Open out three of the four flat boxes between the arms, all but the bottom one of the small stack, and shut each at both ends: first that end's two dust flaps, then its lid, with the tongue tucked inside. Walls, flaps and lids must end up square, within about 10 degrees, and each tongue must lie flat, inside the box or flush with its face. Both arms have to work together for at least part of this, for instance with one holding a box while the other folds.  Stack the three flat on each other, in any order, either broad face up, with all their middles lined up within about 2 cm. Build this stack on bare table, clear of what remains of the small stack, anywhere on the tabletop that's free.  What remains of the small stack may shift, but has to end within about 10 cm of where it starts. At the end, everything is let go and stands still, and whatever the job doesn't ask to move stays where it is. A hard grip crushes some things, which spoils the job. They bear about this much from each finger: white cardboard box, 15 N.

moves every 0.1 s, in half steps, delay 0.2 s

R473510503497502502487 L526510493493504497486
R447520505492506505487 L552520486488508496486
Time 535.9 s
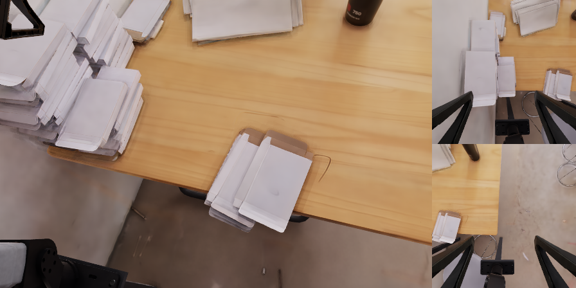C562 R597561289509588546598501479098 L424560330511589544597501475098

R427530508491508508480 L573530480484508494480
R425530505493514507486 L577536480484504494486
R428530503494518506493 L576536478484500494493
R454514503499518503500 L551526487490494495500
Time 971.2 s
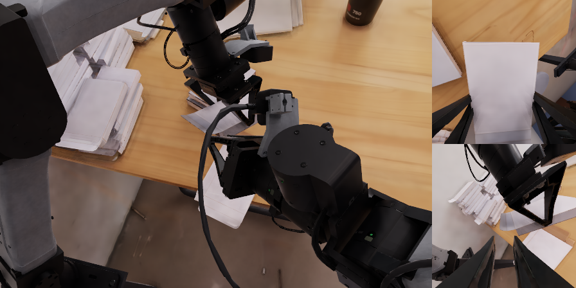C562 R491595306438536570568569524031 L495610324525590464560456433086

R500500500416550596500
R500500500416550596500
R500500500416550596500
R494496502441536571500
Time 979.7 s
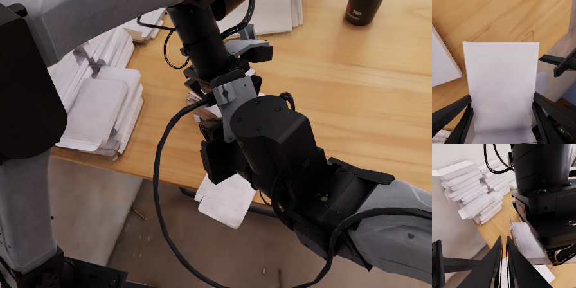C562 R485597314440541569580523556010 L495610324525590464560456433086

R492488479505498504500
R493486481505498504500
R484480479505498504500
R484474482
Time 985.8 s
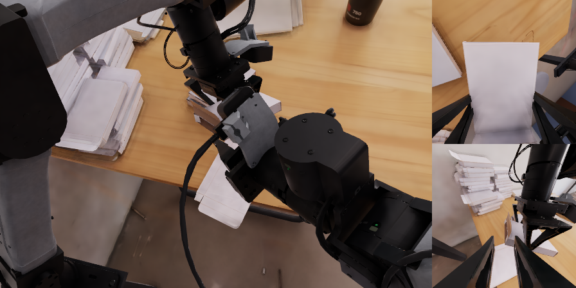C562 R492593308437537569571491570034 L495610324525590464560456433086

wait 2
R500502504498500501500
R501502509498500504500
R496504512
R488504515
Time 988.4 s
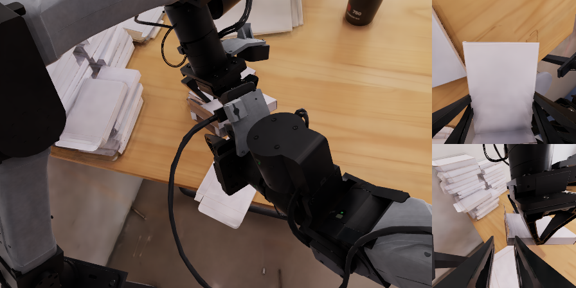C562 R489600312442541571581517556034 L493611325524591466561459432086

R481444477499494517500 L507498493
R488438470499494517500 L507498493
R487440461501494516500 L504500495
R483446454502492515500
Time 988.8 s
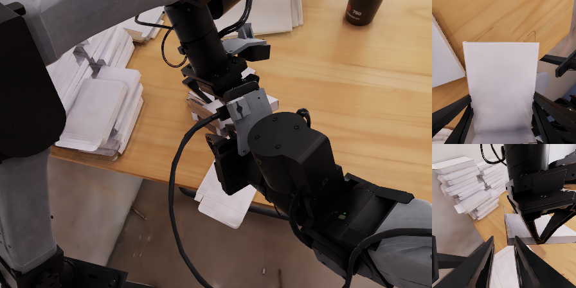C562 R490598311442541571581519555034 L495610324526589464560455433086

R478468455500494512500 L488506510507500507500
R472480459499494510500 L476510522511498510500
R466484458498492508500 L474510526511498510500
R463484457498490508500 L477508524511498510500
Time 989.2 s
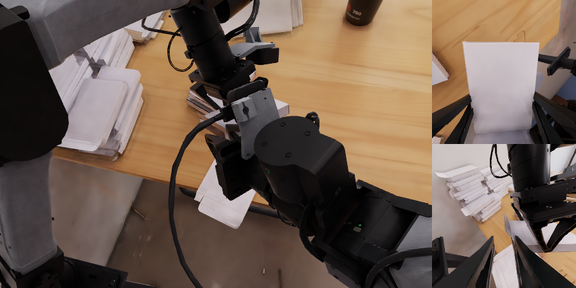C562 R490595308442538572581521555034 L497609321528587460558451435086

R472484468498494508500 L482504521509500506500
R483486480500498507500 L485502517508500505500
R483488485500500507500 L491500513507500503500
R480490484500500507500 L497498507
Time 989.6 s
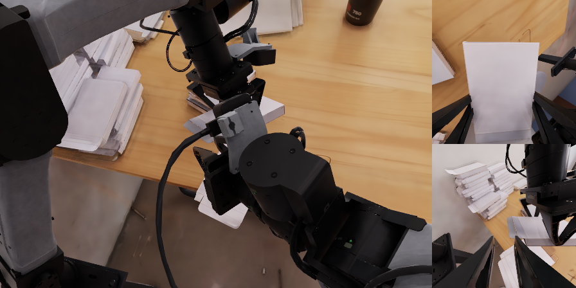C562 R486595303438538569578522558034 L496610322526589462560455434086

R484494486
R490496492 L500496500
R495498496 L502496499
R495498496 L502496499
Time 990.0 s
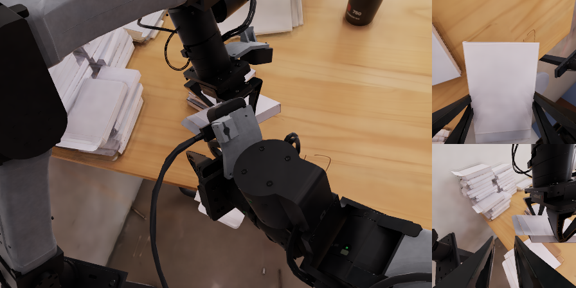C562 R483594302436537568577524559034 L495611323524590464561457434086

R495498496
R495498496
R496498498
hold
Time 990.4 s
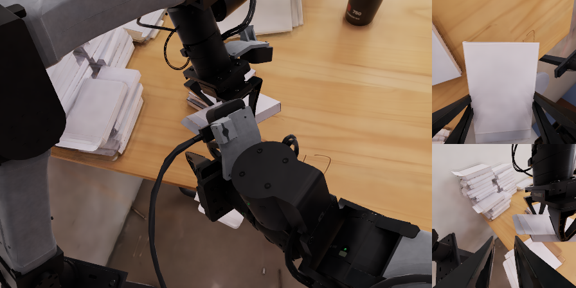C562 R483594301437537568577524559034 L495610324525590464561457433086

hold
hold
hold
R496502498503498498500
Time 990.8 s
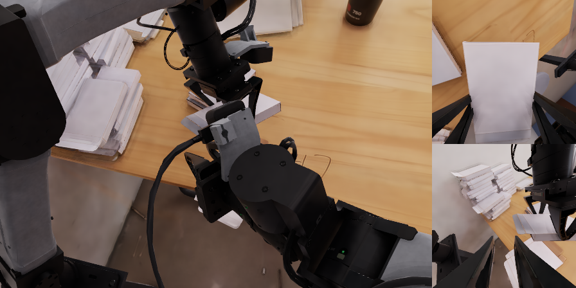C562 R483594301437537569578525558034 L495610324525590464561457433086

R494508494510498496500
R491516501509496492500
R490526506509496487500
R488524515507496489500
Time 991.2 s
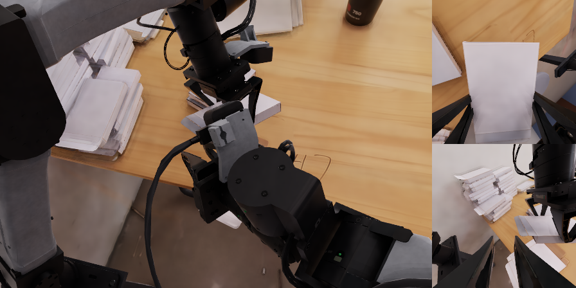C562 R482593301436534569577525559034 L495610324525590464561457433086

R486514519506498491500
R483504522506498494500
R481492526506498498500
R481476526508498502500
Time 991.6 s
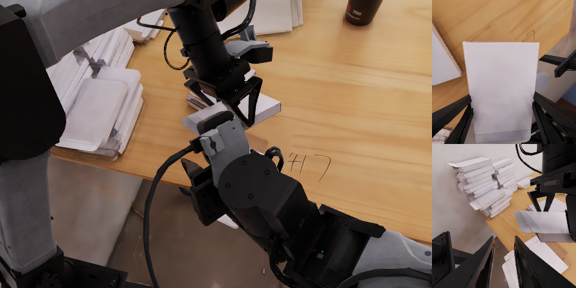C562 R480600302438538569578520560034 L495610324525590464561457433086

R491474523509498504500
R496474519508498505500
R499478517506498501500
R502484518
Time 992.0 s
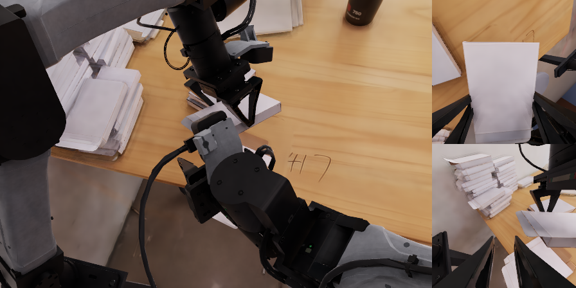C562 R479601303438537569578519560034 L495610323525590464561457433086

R502484518
R501484516
R501486513
R500486512
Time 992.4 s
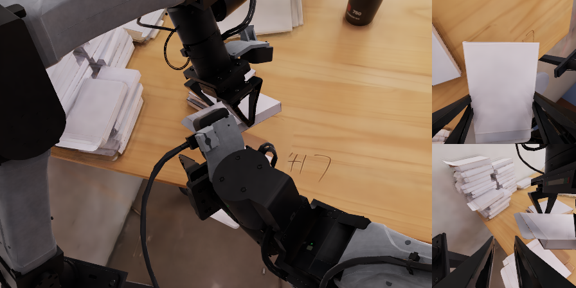C562 R479601304438537570578519559034 L495610323525590464561457433086

R500488512
R500488512
R502490511
R502492511
R502494511
R504496510
R505498508
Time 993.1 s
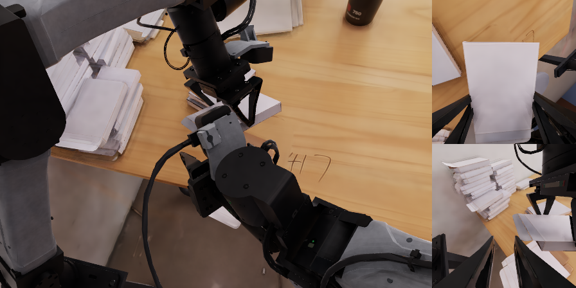C562 R480600305438536570578519559034 L495610323525590464561457433086

R505500508
R505500508
R505502508
R504502507
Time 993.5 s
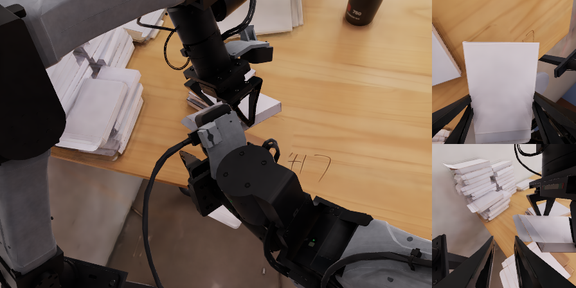C562 R480600305438535570578520560034 L495610323525590464561457433086

R506502506
R504502507
R505502504
R505502504
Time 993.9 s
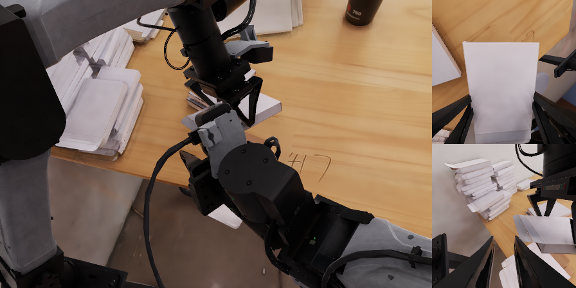C562 R480600305437535569577519561034 L495610324525590464561457433086

R504502502
hold
hold
hold
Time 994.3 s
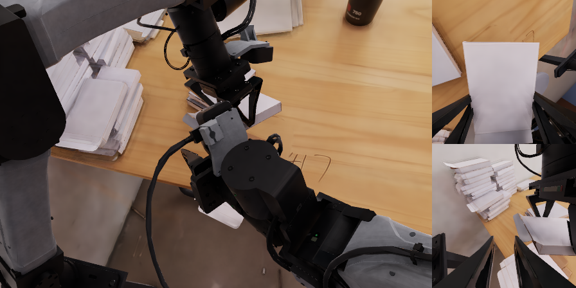C562 R480600306437535569577518561034 L495610324525590464561457433086

R495498496498502501500
R491494494497504502500
R489490493493508507500
R488486496487510513500
R483474499482512521500
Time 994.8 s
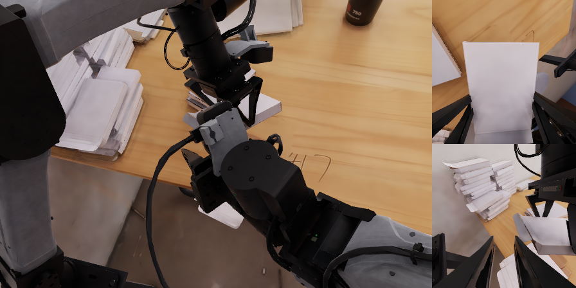C562 R481600306437536569578518560034 L495610324525590464561457433086

R481462503482514528500
R478452507485512529500
R481450507487510527500
R485456507492508521500
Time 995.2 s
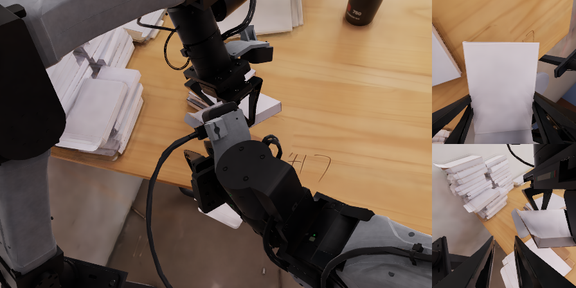C562 R481602306440539570580527554034 L495610324525590464561457433086

R490460506497504518500
R493464507500502514500
R490466504500500512500
R490466504500500512500
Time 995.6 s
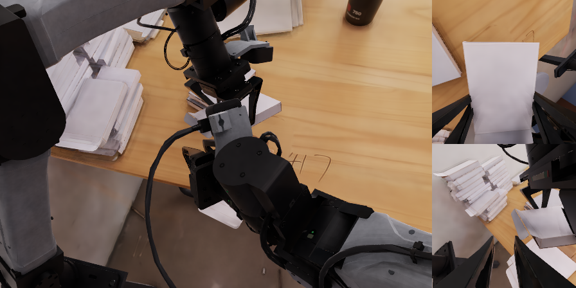C562 R481601306440540570580534550034 L495610324525590464561457433086

R492468503502500511500
R493470504502500511500
R495472503502500511500
R495474503501500509500
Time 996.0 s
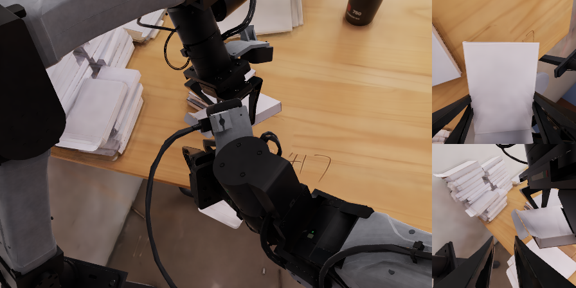C562 R481601307440539570580535549034 L495610324525590464561457433086

R496478500501500509500
R496478500501500509500
R496480500500498507500
R497482499500498507500
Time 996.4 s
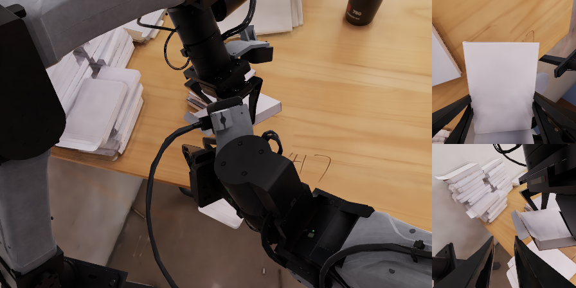C562 R481600307440538570580535549034 L495610324525590464561457433086

R496482498500498507500
R496484498499500506500
R496484498
R497484499
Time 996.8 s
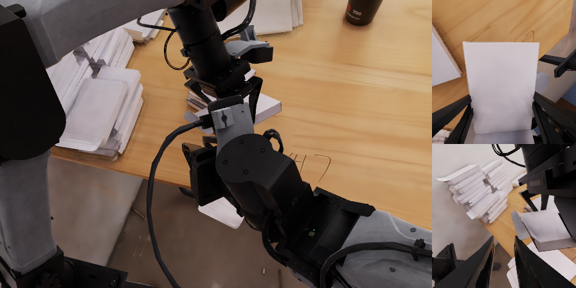C562 R481600307439538570579536549034 L495610324525590464561457433086

R497484499
R497484499
R497488499
R497492499
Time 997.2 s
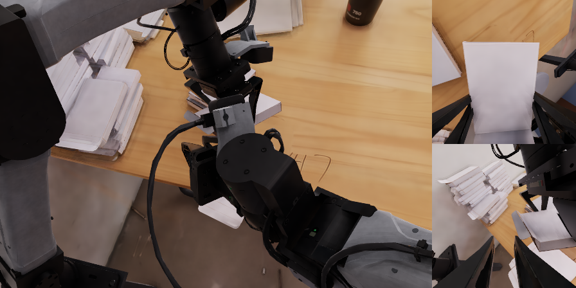C562 R481599307439537570579538549034 L495610324525590464561457433086

R496494500
R497494502
R497494502
R498494501
hold
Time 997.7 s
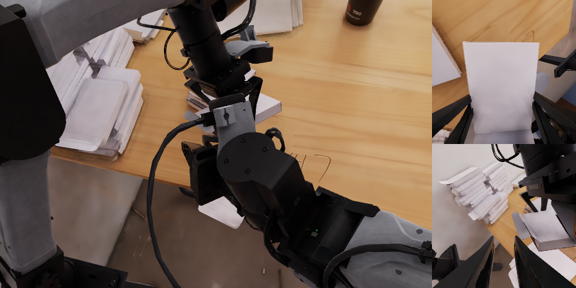C562 R481598307439537570579538549034 L495610324525590464561457433086

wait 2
R499498503494504509500
R499496503485506517500
R501496502477510524500
R501496502475512528500
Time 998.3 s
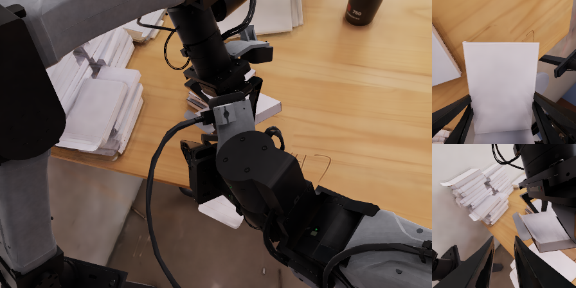C562 R481598307439536570579540548034 L495610324525590464561457433086

R503496505482510521500
R503498505490508514500
R506496498498504504500
R511494491502500499500
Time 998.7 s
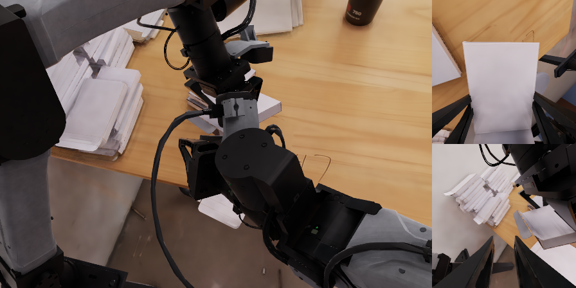C562 R480597307438537570576552540034 L495610324525590464561457433086

R515490479510494489500
R520492468515490479500
R530502465522486467500
R538516462528484458500
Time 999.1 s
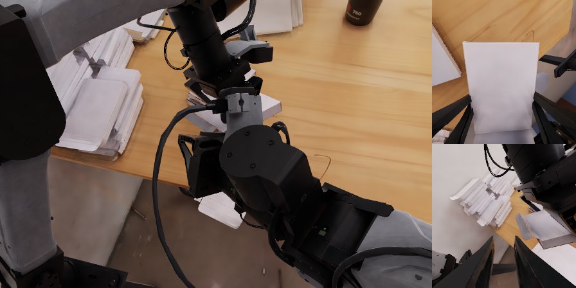C562 R481593307437534570575553541034 L495610324525590464561457433086

R541524479531482452500
R540528496531482452500
R532530501522486460500
R530536507518488465500
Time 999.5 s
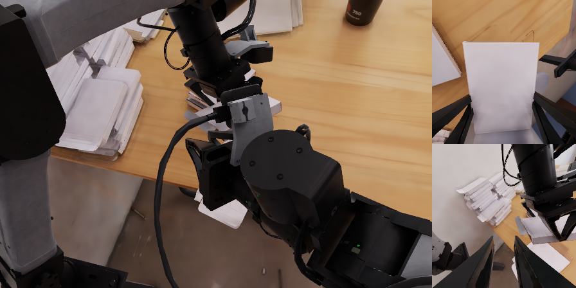C562 R485588303437533570577536553034 L495610324525590464561457433086

R526540507515488467500
R524540508514488470500
R520540506512488471500
R517538501508490476500
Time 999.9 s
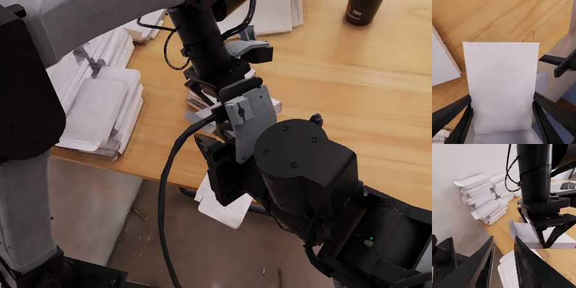C562 R488587306438533571578518560034 L495610324525590464561457433086

R514540503506492480500
R514542508504492481500
R514542508503494482500
R511542502500496486500
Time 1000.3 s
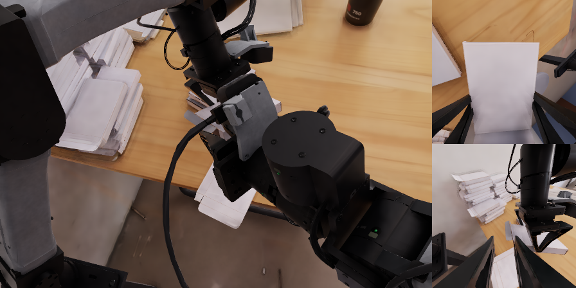C562 R489587307437533570577510564034 L495610324525590464561457433086

R506542498500496488500
R506542498498498489500
R506542498496498490500
R508544497495498489500
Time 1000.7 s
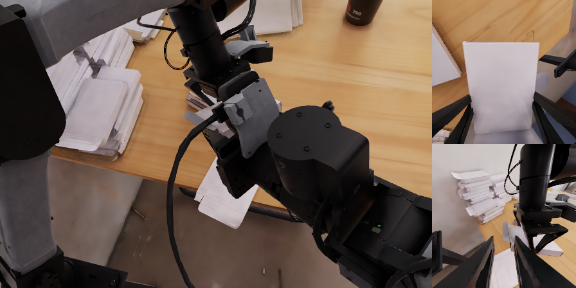C562 R490587308437533570576506565034 L495610324525590464561457433086

R506544498495498492500
R506536498496500493500
R502520499
R500504500
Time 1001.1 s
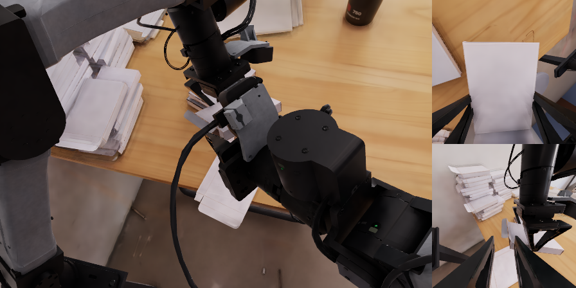C562 R491592307438537569575504565034 L495610324525590464561457433086

hold
hold
R495500508499500503500
R490504514498498504500
R484508520
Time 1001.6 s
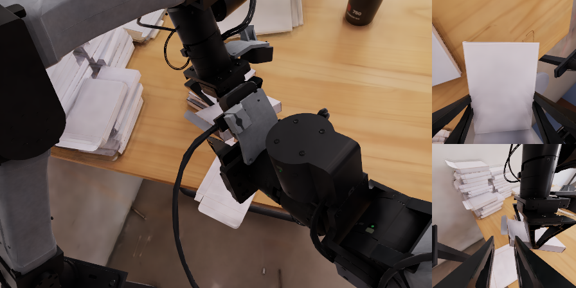C562 R491592307438537569575504565034 L495610324525590464561457433086

R479502523
R474490526
R470478531504500507500
R473472524504500510500
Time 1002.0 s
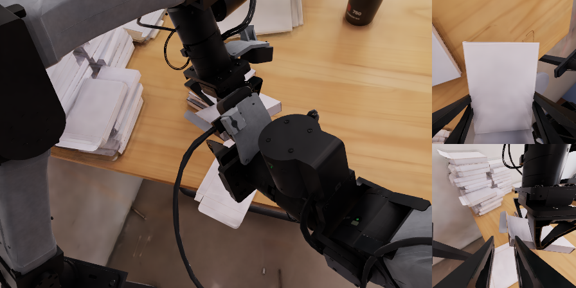C562 R490598309438540568575504566034 L495610324525590465561457433086

R475470516502502511500 L506498494
R476468511500504514500 L511496491
R474466507496506519500 L511496491495502496500
R474466507491508523500 L511496491495502496500
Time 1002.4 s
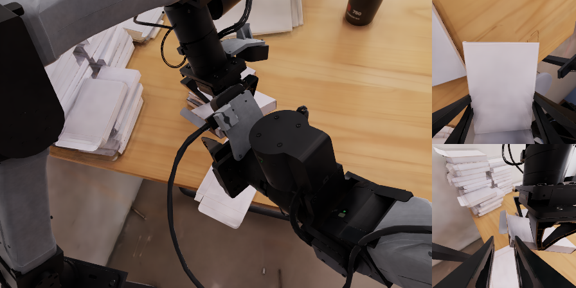C562 R488599311438540568575505566034 L493611325523591466562459433086

R472466504488510526500 L514496491497500495500
R472468504487512527500 L512496493497500495500
R471470499487510527500 L511496491495500496500
R470474498489508524500 L511496491
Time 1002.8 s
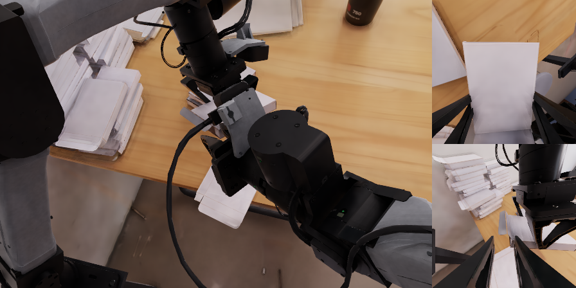C562 R488598311439540569578514561034 L493611325523591466561459432086

R471478495491504520500 L510496494
R470482493495500518500 L510496494
R469486492497498514500 L510496494
R469490489498496511500 L508496495
